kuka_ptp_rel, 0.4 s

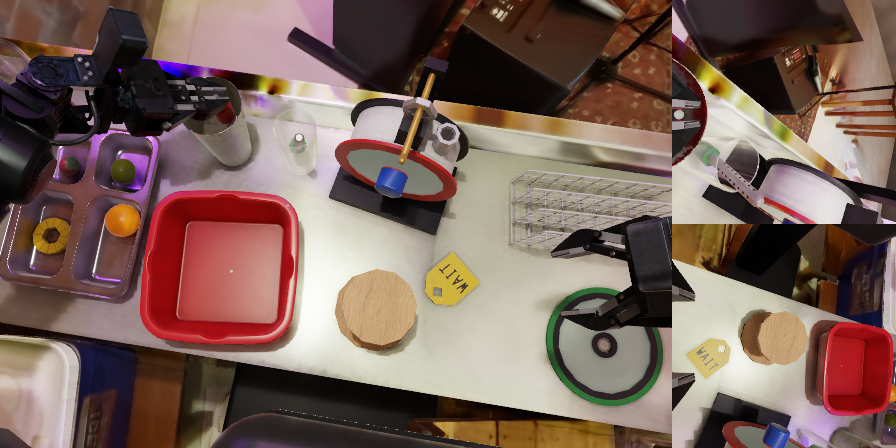R joints -12 -70 1 -147 -19 49 88, 279 -205 302, -12 48 -87, 97 23 0, 54. L joints -8 56 -9 -112 32 39 -47, 473 247 183, 42 -69 -58, -86 -52 -1, 10. Camera 183 25 802, 22 4 -97, 17 -99 0

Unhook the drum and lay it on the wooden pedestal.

R: GRIP(55.5)
L: PTP_REL {A1 -0.02, A2 0.14, A3 -0.22, A4 -0.22, A5 -0.17, A6 0.19, A7 0.18}
L: GRIP(21.6)
